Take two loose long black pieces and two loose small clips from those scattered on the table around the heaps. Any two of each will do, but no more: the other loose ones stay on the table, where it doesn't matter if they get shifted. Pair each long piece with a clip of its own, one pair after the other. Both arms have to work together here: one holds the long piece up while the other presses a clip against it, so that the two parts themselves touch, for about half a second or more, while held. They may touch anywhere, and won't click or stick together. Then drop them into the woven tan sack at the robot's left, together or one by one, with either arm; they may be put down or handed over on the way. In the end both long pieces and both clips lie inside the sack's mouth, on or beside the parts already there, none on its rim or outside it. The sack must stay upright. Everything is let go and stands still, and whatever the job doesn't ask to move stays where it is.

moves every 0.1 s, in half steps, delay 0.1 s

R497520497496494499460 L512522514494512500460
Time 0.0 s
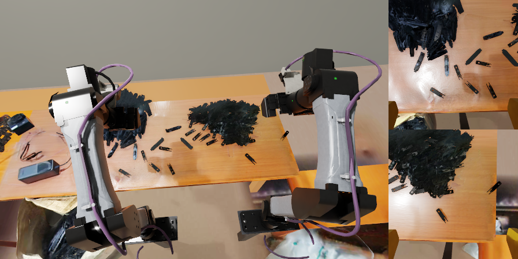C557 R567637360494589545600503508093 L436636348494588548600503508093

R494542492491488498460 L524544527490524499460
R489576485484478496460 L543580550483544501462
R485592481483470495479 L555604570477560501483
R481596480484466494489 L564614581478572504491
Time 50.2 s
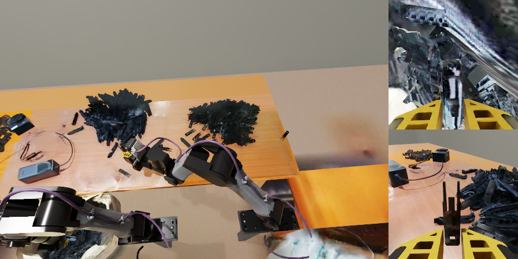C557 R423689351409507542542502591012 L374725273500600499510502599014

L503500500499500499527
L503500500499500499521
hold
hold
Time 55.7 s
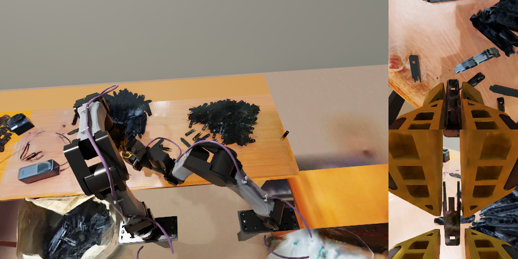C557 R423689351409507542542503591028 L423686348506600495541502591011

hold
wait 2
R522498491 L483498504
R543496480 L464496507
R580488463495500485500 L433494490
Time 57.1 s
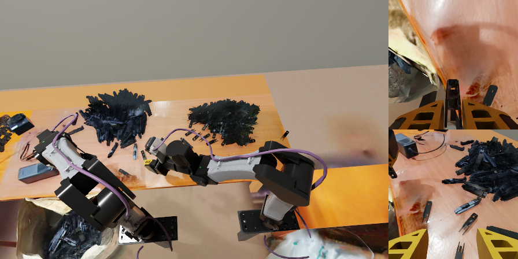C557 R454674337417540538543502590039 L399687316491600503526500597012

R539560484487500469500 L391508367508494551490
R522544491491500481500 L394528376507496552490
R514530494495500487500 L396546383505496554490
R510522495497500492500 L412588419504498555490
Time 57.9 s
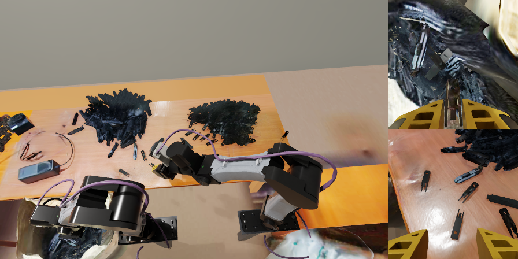C557 R460682334424555535543502590039 L385715282460592502509501600012

R501506501 L422536505505500542490
L428504505504500537490
L442490504504500528490
L459486503502500521490
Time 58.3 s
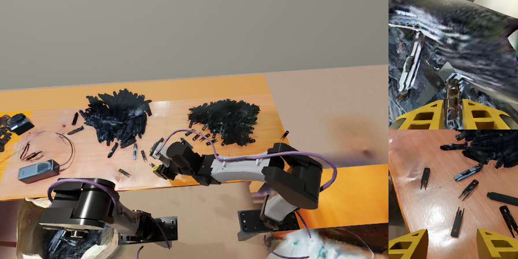C557 R460682334425556535543502590039 L380724282450587503509502600012

L473492503502500513490
L482498502503500508490
L485500502502500507490
L487500502
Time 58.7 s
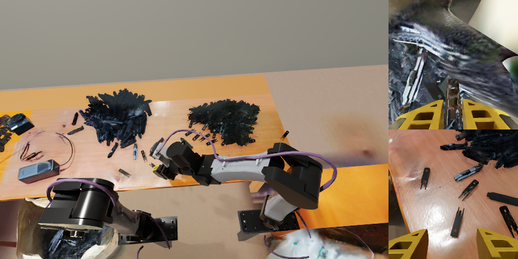C557 R460682334425556535543502590039 L377722283445584503509502600012

L492500500
L494498500
hold
hold
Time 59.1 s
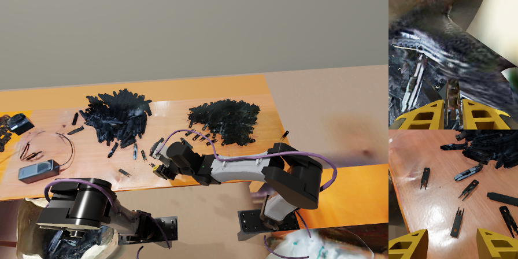C557 R460682334425556535543502590039 L375722283443582504509501600012

hold
hold
L503502500501500499529
L503502500501500499529
L503502500500500497523
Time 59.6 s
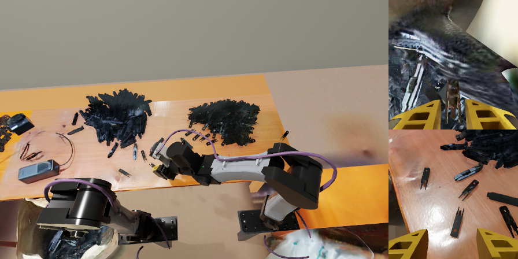C557 R460682334425556535543502590039 L375722283443582504509501600028

hold
hold
hold
hold
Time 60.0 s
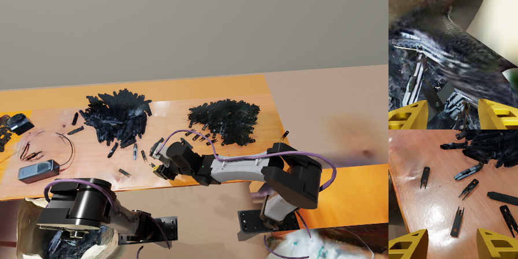C557 R460683334425556535543502590039 L375722283443582504509501600040

L500472494500500489500
L498442487498500479500
L490384475496500466500
L489344468494502456500
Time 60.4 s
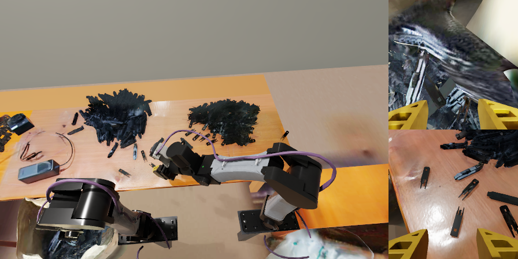C557 R460683334425556535543502590039 L374718282448586503508501600040

L511348467493504445500
L545376471496506434500
L573424480497506432500
L576454485497504438500
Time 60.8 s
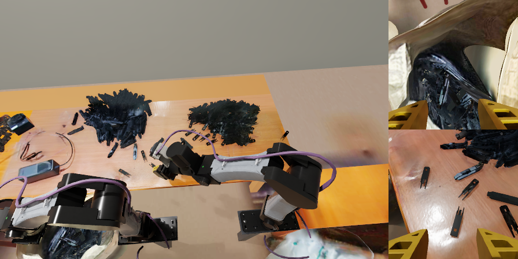C557 R460683334425556535543502590039 L364690276458591500507503600040

L571486494498504452500
L556498495499504466500
L539500495499504480500
L524498495498502487500
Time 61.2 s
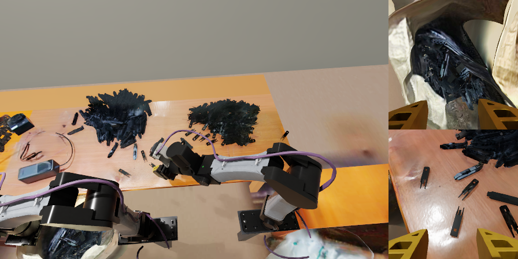C557 R460683334425556535543502590039 L371687275476597501508501600040

L514494497498502493500
L508494497
L506494497
L503496497
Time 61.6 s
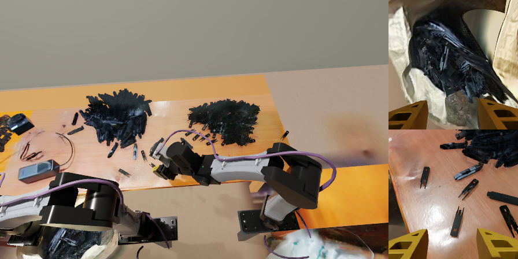C557 R460683334425556535543502590039 L373686275480598501509501600040

L503498497
hold
hold
hold
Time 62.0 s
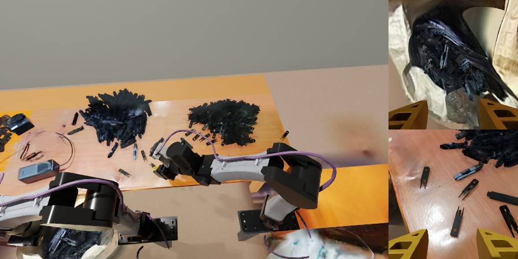C557 R460683334425556535543502590039 L373686275481598501510501600040

hold
hold
hold
hold
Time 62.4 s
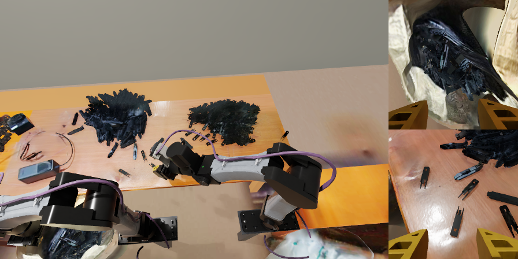C557 R460683334425556535543502590039 L373686275481598501510501600040

hold
hold
hold
hold
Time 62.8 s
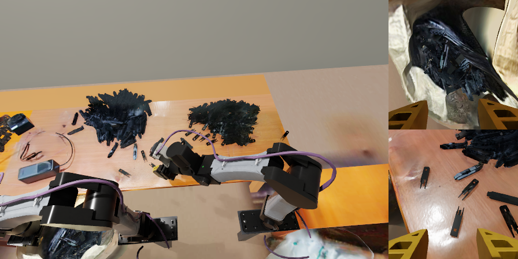C557 R460683334425556535543502590039 L373686275481598501510501600040

hold
hold
hold
hold
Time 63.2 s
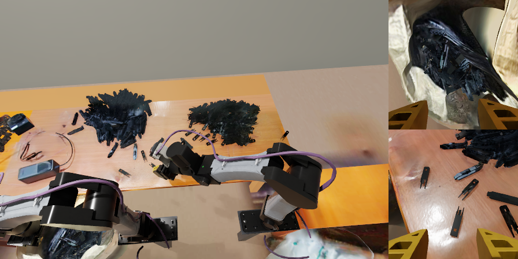C557 R460683334425556535543502590039 L373686275481598501510501600040

done
